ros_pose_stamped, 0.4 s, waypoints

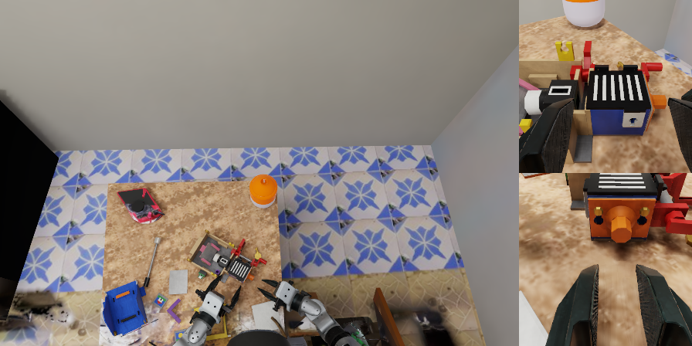R 242 -20 22, 47 83 -28, 87 -50 0, 22. L 244 76 82, 83 -50 -26, -52 -86 0, 58. Camera 73 13 1146, 44 -3 -90, -3 -100 2
right_pose: {position: {x: 0.2424, y: -0.0197, z: 0.0218}, orientation: {x: -0.693, y: -0.402, z: -0.517, w: 0.301}}
right_gripper: {position: 0.0219}
left_pose: {position: {x: 0.2436, y: 0.0758, z: 0.0816}, orientation: {x: 0.766, y: -0.214, z: 0.585, w: 0.163}}
left_gripper: {position: 0.0582}

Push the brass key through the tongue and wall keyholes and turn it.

right_pose: {position: {x: 0.2470, y: -0.0193, z: 0.0303}, orientation: {x: -0.685, y: -0.397, z: -0.531, w: 0.302}}
right_gripper: {position: 0.0211}
left_pose: {position: {x: 0.2436, y: 0.0759, z: 0.0816}, orientation: {x: 0.765, y: -0.214, z: 0.585, w: 0.163}}
left_gripper: {position: 0.0583}
